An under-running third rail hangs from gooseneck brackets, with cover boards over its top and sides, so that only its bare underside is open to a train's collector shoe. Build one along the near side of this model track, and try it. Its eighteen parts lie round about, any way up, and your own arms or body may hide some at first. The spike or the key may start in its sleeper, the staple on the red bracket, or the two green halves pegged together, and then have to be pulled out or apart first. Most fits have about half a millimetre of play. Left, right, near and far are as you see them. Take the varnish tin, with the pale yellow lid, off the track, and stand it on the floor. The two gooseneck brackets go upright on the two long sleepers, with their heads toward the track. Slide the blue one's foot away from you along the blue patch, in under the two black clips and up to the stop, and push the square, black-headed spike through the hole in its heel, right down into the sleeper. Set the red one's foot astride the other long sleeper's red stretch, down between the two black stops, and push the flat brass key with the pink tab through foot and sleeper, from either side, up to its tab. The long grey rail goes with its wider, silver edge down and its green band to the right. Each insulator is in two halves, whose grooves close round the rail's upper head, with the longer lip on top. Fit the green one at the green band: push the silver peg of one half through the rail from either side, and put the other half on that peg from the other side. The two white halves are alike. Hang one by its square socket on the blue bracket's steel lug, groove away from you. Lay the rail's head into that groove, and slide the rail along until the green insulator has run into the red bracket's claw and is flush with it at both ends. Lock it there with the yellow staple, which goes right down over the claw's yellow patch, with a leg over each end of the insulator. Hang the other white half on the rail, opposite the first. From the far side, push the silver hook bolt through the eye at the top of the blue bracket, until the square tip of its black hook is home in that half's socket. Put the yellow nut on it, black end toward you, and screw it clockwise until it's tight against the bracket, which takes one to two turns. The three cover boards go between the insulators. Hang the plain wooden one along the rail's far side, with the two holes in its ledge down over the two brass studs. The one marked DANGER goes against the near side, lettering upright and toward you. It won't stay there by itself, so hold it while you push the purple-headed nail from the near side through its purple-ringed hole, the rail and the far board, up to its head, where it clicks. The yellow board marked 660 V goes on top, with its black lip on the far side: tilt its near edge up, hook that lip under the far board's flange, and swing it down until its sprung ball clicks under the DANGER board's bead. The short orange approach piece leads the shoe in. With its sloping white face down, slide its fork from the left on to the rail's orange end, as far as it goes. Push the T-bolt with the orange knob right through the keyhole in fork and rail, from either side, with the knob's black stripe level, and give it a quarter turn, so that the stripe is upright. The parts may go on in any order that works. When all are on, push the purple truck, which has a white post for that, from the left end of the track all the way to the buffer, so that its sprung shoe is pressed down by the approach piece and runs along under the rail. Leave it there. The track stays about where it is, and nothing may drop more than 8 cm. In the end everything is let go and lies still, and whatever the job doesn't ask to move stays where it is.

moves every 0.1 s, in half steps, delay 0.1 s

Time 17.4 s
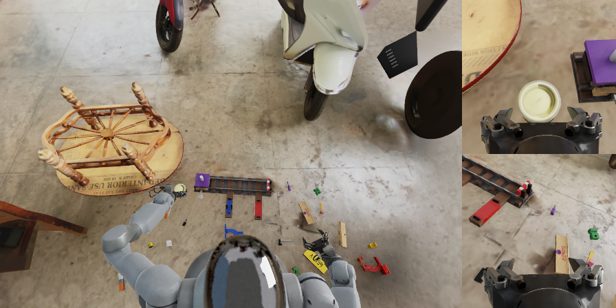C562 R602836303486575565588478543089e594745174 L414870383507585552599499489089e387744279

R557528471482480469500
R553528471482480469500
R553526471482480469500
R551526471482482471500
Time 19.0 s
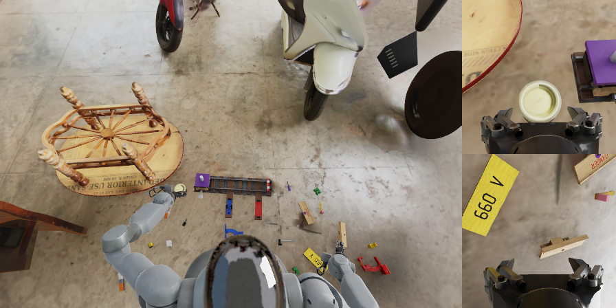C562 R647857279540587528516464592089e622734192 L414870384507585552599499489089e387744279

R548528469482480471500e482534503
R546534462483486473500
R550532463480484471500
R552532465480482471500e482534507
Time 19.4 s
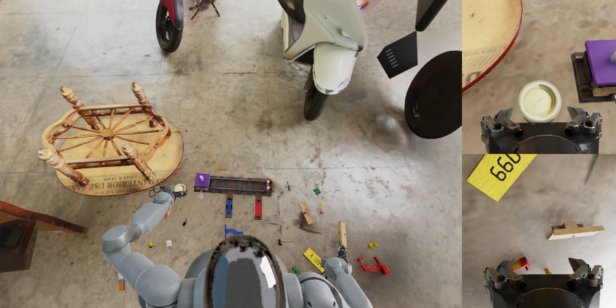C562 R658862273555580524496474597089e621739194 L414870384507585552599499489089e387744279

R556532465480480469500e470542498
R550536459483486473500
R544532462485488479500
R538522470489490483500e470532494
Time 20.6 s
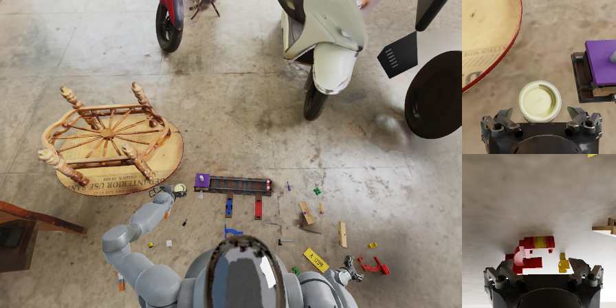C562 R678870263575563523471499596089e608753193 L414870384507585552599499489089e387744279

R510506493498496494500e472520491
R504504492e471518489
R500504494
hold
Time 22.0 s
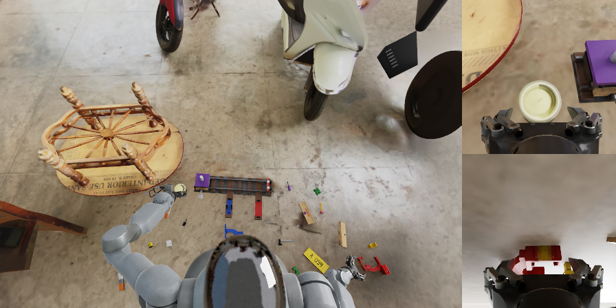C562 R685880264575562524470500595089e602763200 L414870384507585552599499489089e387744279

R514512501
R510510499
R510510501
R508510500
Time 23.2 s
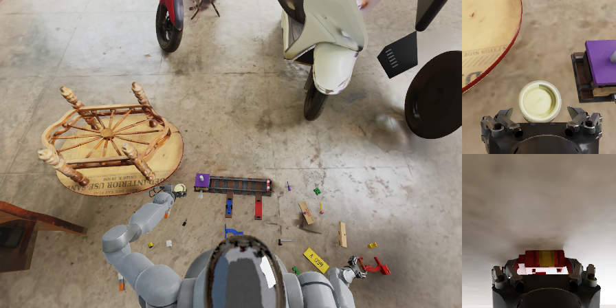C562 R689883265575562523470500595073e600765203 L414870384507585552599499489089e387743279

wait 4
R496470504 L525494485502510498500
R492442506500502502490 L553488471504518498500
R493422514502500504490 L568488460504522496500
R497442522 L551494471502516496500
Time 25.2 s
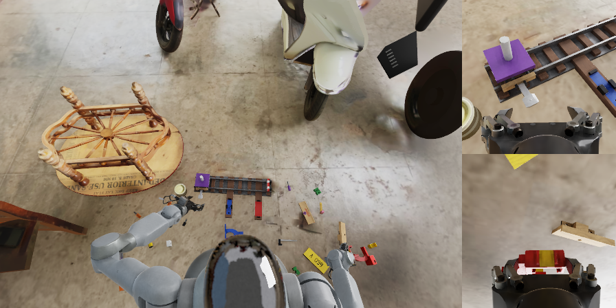C562 R661859280552584515477497597073e607753193 L453859362539578550582495443089e380739272

R468474534503500510490 L543490474504516498500
R454474534499502514490 L554486469506520498500
R442468547499502518490 L568486460504524496500
R468474538501502510490 L545490474502516496500
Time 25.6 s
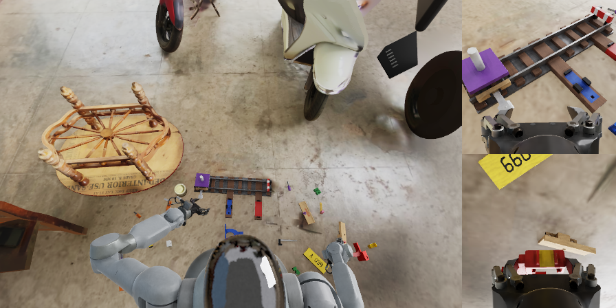C562 R652855286543589513479495598073e609754195 L464857355546576546574496432089e380739271

R468478534501502510490 L543490478502516496500e502508492
R452478533499502516490 L556486469504520496500e504510492
R442472547501502518490 L568484462504522496500
R466478534503502512490 L549490471502516496500
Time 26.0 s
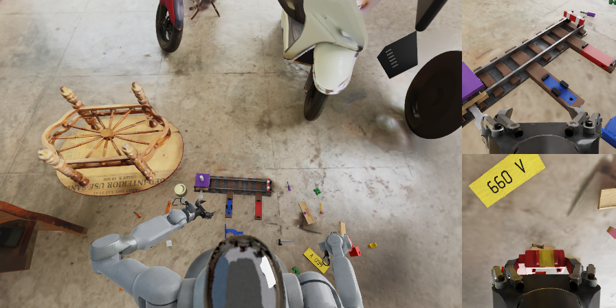C562 R642851292534593511482495598073e609756199 L473854350553574542564497423089e380739271

R464482532501502512490 L547490474504516496500
R450484533499502516490e512508529 L554488469506520498500
R440478547501502518490e516508537 L570484460504524496500
R466484530499500510490 L549488473502516496500
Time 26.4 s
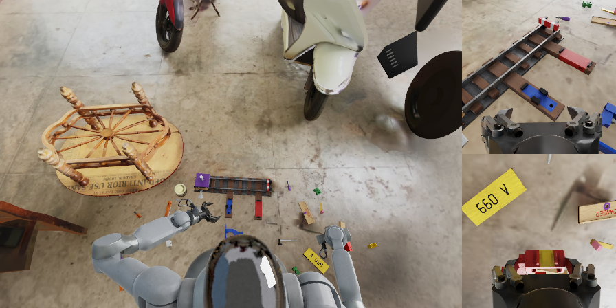C562 R634848297525596511484493598073e610759203 L482852345559572537555498417089e381740272

R464488532501500512490 L543490476502514496500
R448490533499504518490 L554488467504518498500
R438488541499504520490e518502543 L570484460504522496500
R461492528499502512490e530486530 L549488473502516496500e510514499
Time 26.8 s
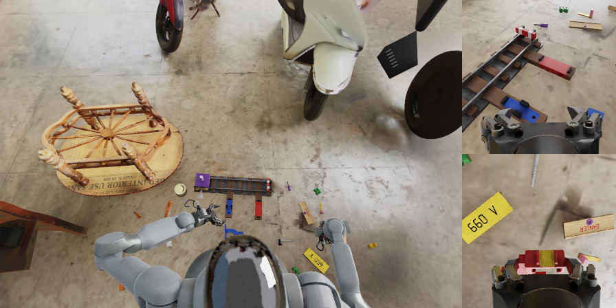C562 R622846305511599510488491599073e611761211 L494849337566569530543499410089e382741274

R469494524497500510490 L517496489502506498500e504510494
R452494531497502516490
R438494541499502520490e518498545
R459498526499502512490e532480532 L500502496
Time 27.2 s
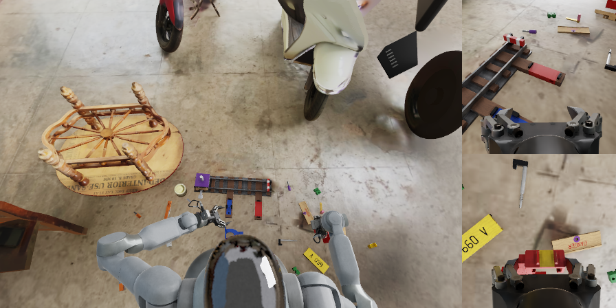C562 R611844312499600508490492599073e614761218 L497848337567568529541499409089e383742274

R469498524499502510490 L500502496
R452498531497502516490
R438498539497502520490e515496547
R457500526499502514490e528478535
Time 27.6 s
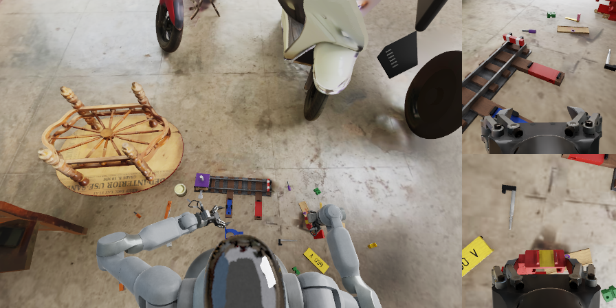C562 R601844318488599507493492599073e617761225 L497848336567568529540499409089e383742274

R471500522499502510490
R453502528497502514490
R436500539497504520490e505500548
R455502524499502514490e520482535
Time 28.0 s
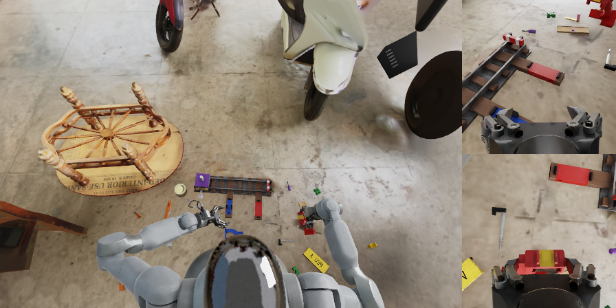C562 R591843324477597506496493600073e618760233 L497848336567568529540499408089e383742274

R471504520497502510490
R453504528497502516490
R434504542499504520490e492506546
R455504524499502514490e508490534
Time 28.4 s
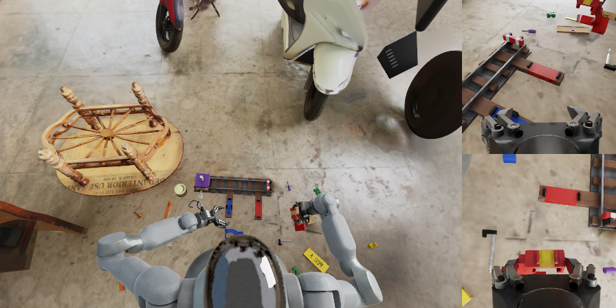C562 R581843331466594506498493600073e618760240 L497848336567568529540499408089e383742274

R465506520497502510490
R453506528497504516490
R432504540497504522490e482510545
R455506524497502514490e500496534
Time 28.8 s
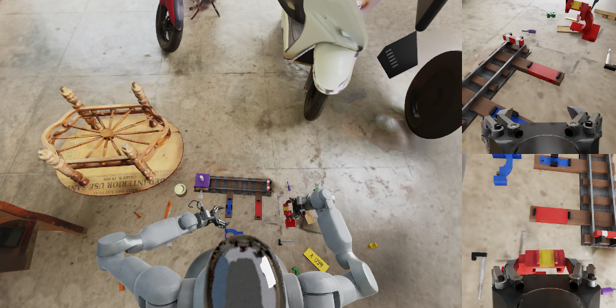C562 R572844337456590505501495600073e616761247 L497848336567568529540499408089e383742274

R463508524497500510490
R451510529497502516490
R432508540499504522490
R455508524499504514490e489502529
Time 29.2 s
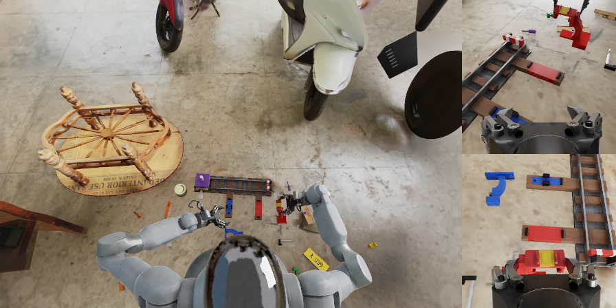C562 R563845343447585504503497600073e613763254 L497848336567568529540499408089e383742274

R455506526497502514490e492496532
R453508528497502516490
R438508537497504520490
R453508523497502514490
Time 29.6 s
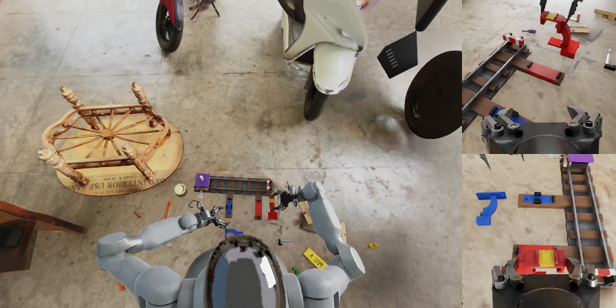C562 R553846349438578505505498600073e609764261 L497848336567568529540499408089e383742274

R457506524499502514490
R457508526499502514490e482500533
R453508526499504514490e482498535
R465508520499502510490
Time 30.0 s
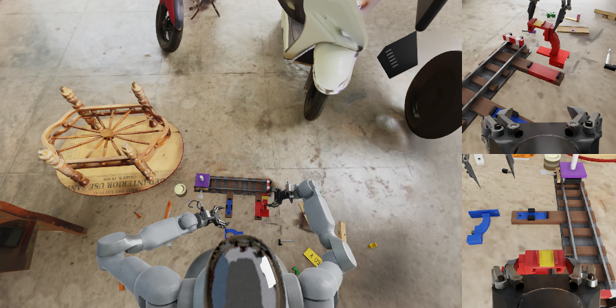C562 R544847354431572505507499600073e604766267 L497848336567568529540499408089e383742274

R473510513496500508490
R481502511498500506490
R488508505
R496514500
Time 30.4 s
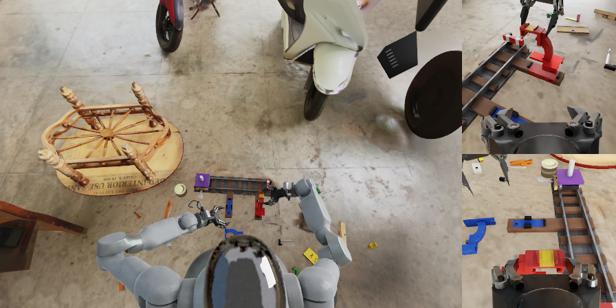C562 R541849356428569505507501600073e601766270 L497848336567568529540499408089e383742274

R496516502
R496514504e503494510
R496512502e505492510
R500514498
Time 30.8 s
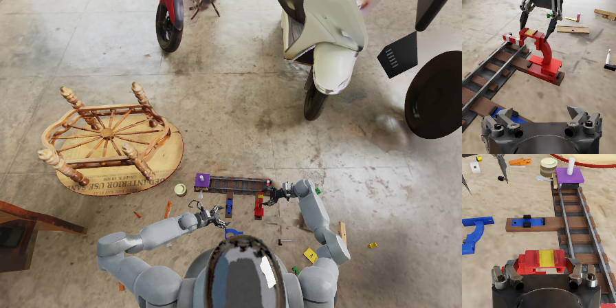C562 R540852356428569505507501600073e600766272 L497848336567568529540499408089e383742274

R500512500
R498504504
R496500502
hold
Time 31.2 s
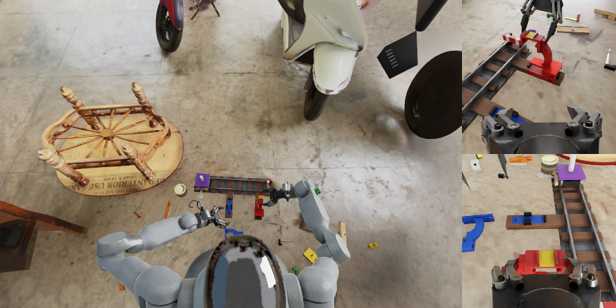C562 R541854356428569505508501600073e600766272 L497848336567568529540499408089e383742274

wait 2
R498502502500500502490
R496504502
R496506502
R496504502
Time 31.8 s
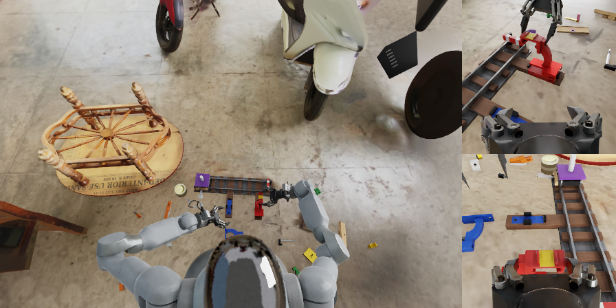C562 R540854356427569504507501600073e599766273 L497848336567568529540499408089e383742274

R498506502
R500506502
R500508502
R500510502
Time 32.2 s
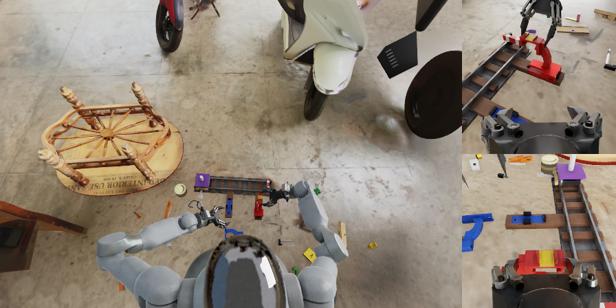C562 R540856356427568505508501600073e599766273 L497848336567568529540499408089e383742274

R498510500
R498508500
R500508502
R500510502
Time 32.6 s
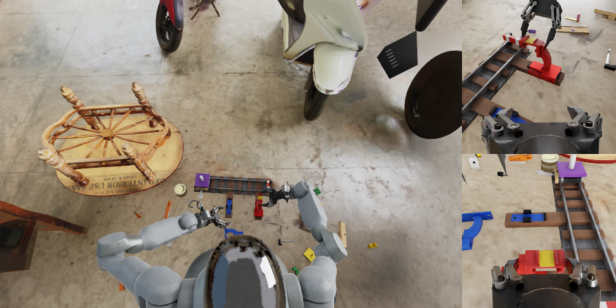C562 R540857356427568504507501600073e598767274 L497848336567568529540499408089e383742274

R500512502
R500510496
R500506496e506494502
R500506496
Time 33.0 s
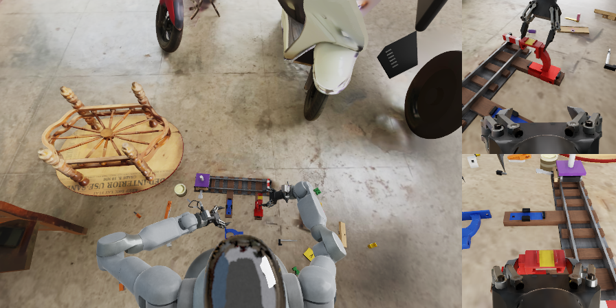C562 R540859356427568505508501600073e597766275 L497848336567568529540499408089e383742274

R500506494
R500504496
R500504496
R500504496
R500504496
R500504496
R500504496
R500504496
R500504498
R500502498
hold
R500500500
R500500500500500500514
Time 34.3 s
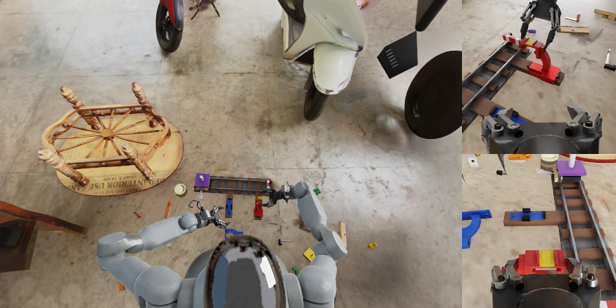C562 R540859356427568505508501600073e598766275 L497848336567568529540499408089e383742274

R500502500500500500510
R500502500500500500509
hold
hold
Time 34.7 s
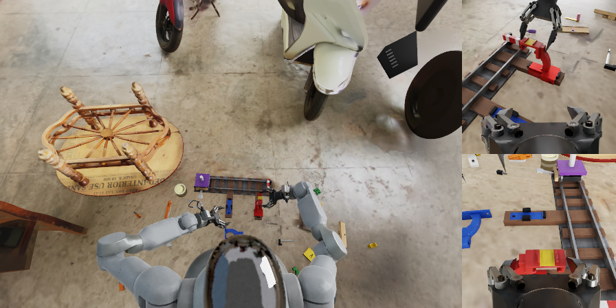C562 R540859356427568505508501600082e599765275 L497848336567568529540499408089e383742274

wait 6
R538472496
R576446492500500496500
R598462495499502488500
R588490493499502484500
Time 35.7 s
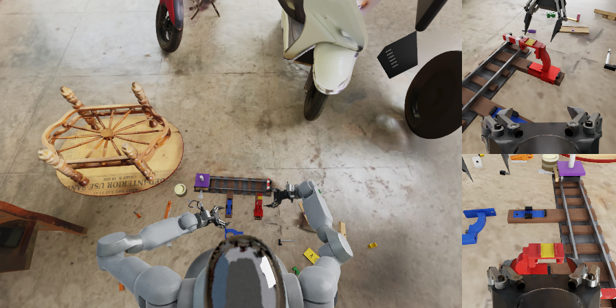C562 R551853355429571505508501600082e604763272 L497848336567568529540499408089e383742274

R575506486497502484500
R551506487497502488500
R554506489497500488460
R561508487497500486460
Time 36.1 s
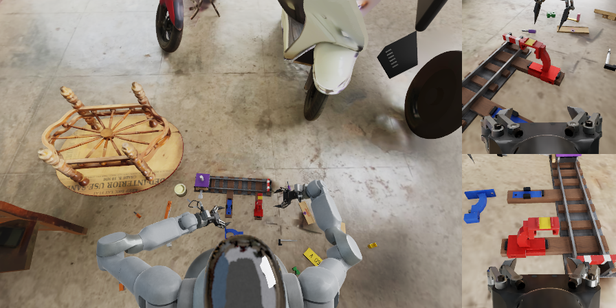C562 R563854353436577504509502600072e610760270 L497848336567568529540499408089e383742274

R577508488497502482468
R556504491497502488487
R552504491497500488500
R563506489497500484500e526476497
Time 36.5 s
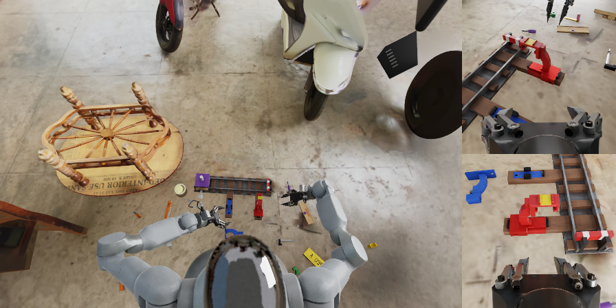C562 R574856351444583503509503600041e614757269 L497848336567568529540499408089e383742274

R577506488497502482500e530472494
R556504489499502488500
R554504489499502488500
R565506487497500484500
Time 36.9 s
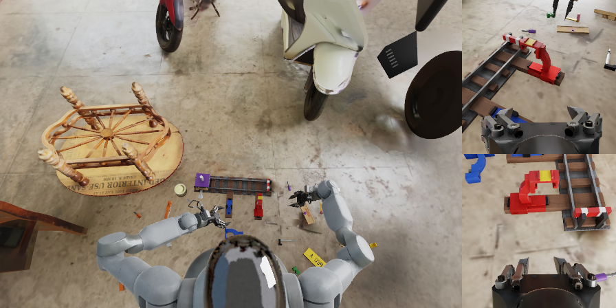C562 R586857350452588503511502599041e617753268 L497848336567568529540499408089e383742274

R577508488495502482500
R554504493497502488500
R554506489497502488500
R565508487497502486500
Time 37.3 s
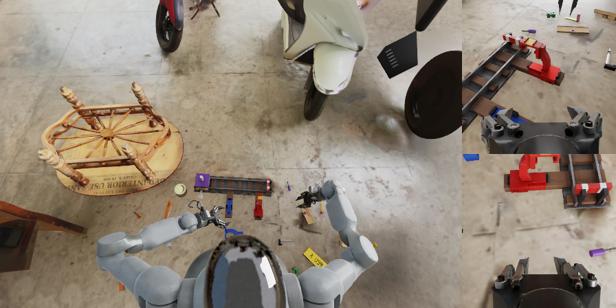C562 R598858348461592502512503599041e620751268 L497848336567568529540499408089e383742274

R579506488497502482500
R556504493497502488500
R554504491497502488500
R565506489497502484500
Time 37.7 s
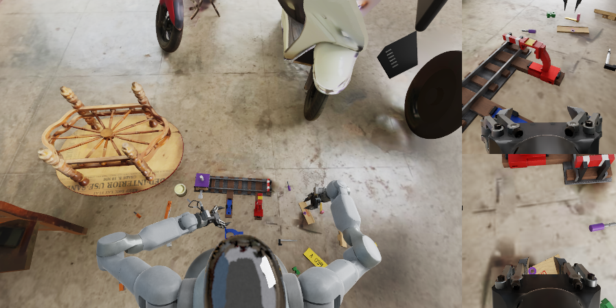C562 R610860346470595500513504599041e621749268 L497848336567568529540499408089e383742274

R577506488497502482500
R556504491499502488500
R554504489497502490500
R565506487497502486500
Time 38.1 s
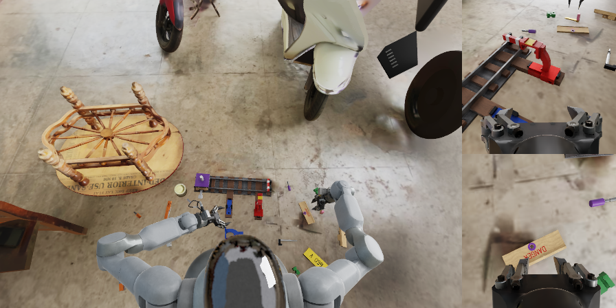C562 R622861344479598499514504599041e623748268 L497848336567568529540499408089e383742274

R573508486497502484500
R554506489497502488500
R546502492497502490500
R542502494497502490500
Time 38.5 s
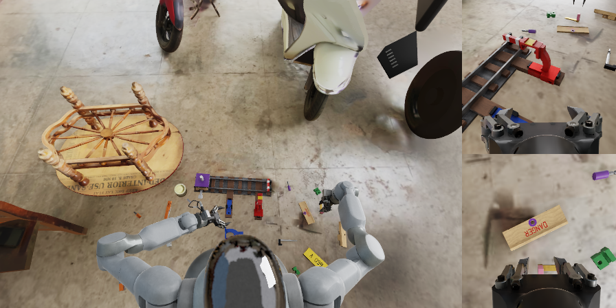C562 R633862342488599498515504599041e623747268 L497848336567568529540499408089e383742274

R540502494500502492500
R532504494500500494500
R528502493498500494500
R522502495
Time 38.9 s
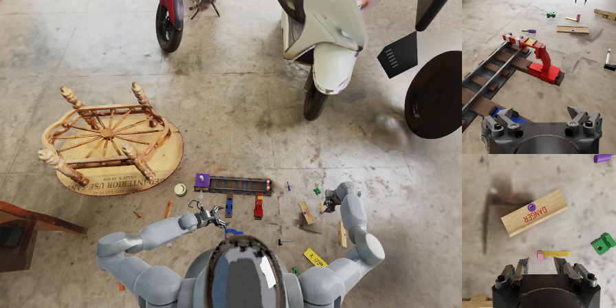C562 R640863341493600497516504599041e623746269 L497848336567568529540499408089e383742274

R516502497500500496500
R516502495
R516500495500502496500
R520500495
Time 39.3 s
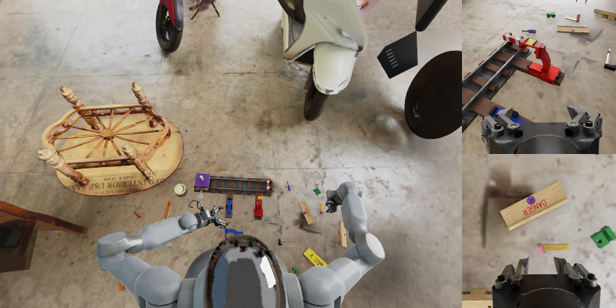C562 R642863341495600497516503599041e623746269 L497848336567568529540499408089e383742274

R516502495498500496500
R508502496
R498500500
hold
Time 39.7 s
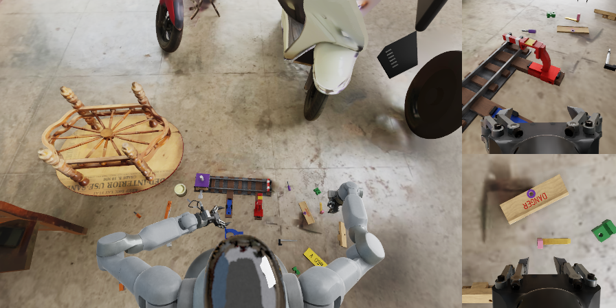C562 R645863340496600497516504599041e622746270 L497848336567568529540499408089e383742274

hold
R492524500500500500487
R486544501500500500487
R480548497498500502491
R484538499
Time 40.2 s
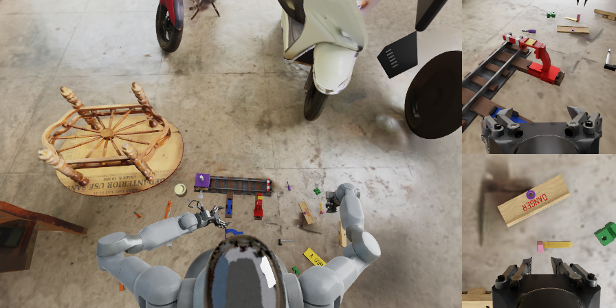C562 R642869340496600496516504599029e620748272 L497848336567568529540499408089e383742274

R494530500
R498526498
R500522498
R500518498
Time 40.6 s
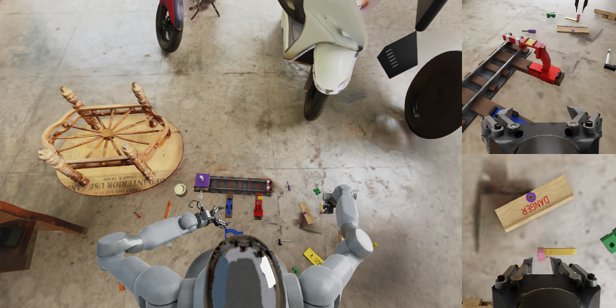C562 R641875340496600496516504599028e616751276 L497848336567568529540499408089e383742274

R498516498
R498514500
R500512500
R500510500
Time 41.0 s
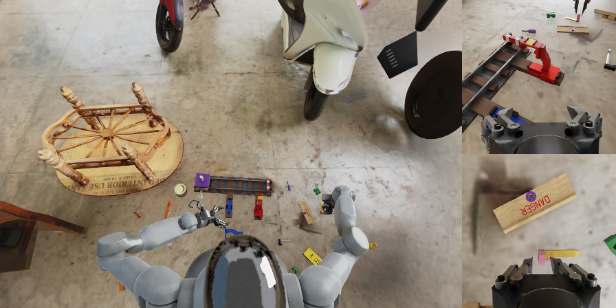C562 R641877341496600496516504599028e613752277 L497848336567568529540499408089e383742274

R500508498
R500504500500500500472
R500502500500500500472
R502500500502500500482
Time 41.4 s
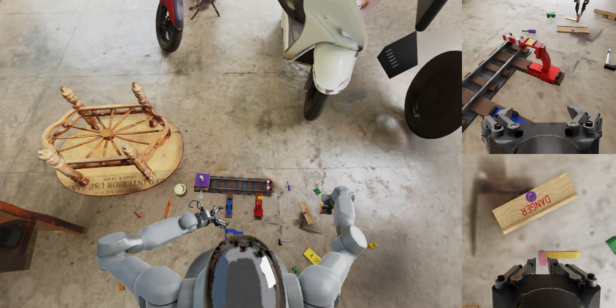C562 R641878340496600496517505599011e613752278 L497848336567568529540499408089e383742274

R502500500502500500490
R502500500500500500490
R500500500500500500490
hold
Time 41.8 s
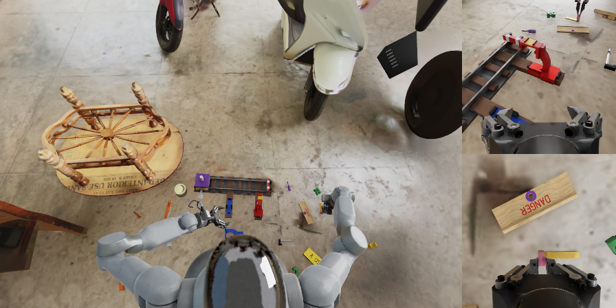C562 R641878340496600497516504599011e613752278 L497848336567568529540499408089e383742274

hold
hold
hold
R492458498500494500490
R480416499500488500490
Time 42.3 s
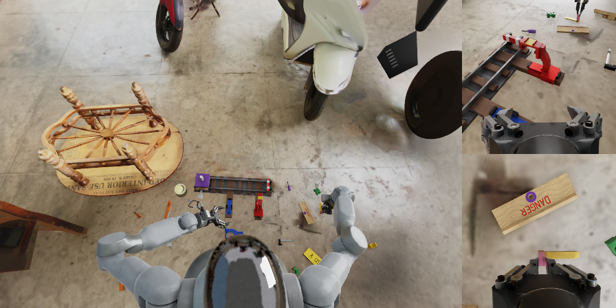C562 R640876339496600495515505599011e615751275 L497848336567568529540499408089e383742274

R462432506504472500490
R442470507504462500490
R428500496500458502490
R430502498500458502490
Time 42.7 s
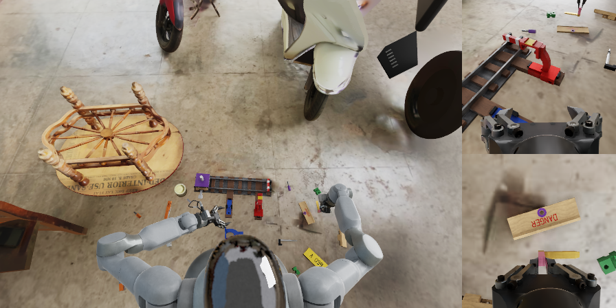C562 R631868340497600496492504600011e623748268 L497848336567568529540499408089e383742274

R438502497500458500490
R436502495500458500490
R436502495502460502490
R438502495502460502490
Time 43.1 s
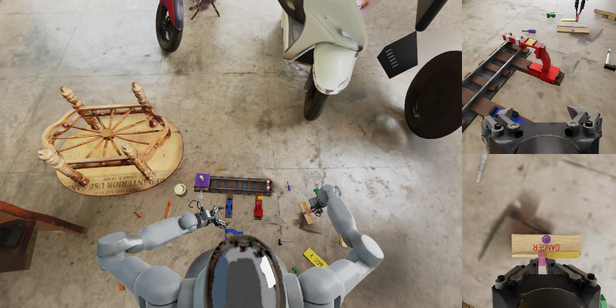C562 R619868339498600496464503593011e623747267 L497848336567568529540499408089e383742274

R440502495500458500490
R438502497500458500490
R434502499500460502490
R434502497500460502490e490512503
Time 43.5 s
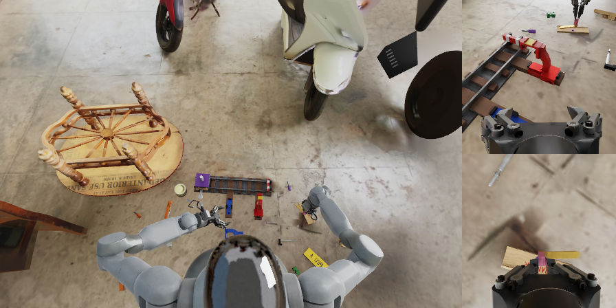C562 R609869338499600495438503579011e623748267 L497848336567568529540499408089e383742274

R434502497502458502490e490512503
R430504498502460504490
R432504498500460502490
R434502497500460502490
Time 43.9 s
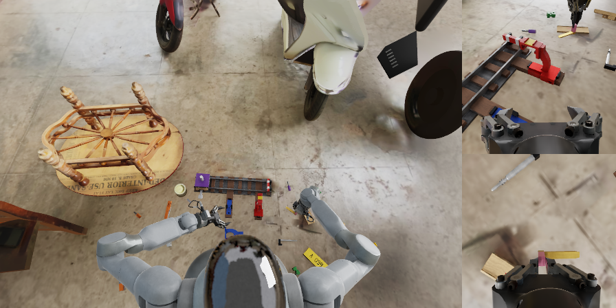C562 R598870338500600496418503557011e621749268 L497848336567568529540499408089e383742274

R430500500500458502490
R432502498500458500490
R428502498500460502490
R428504496500460502490e490492533
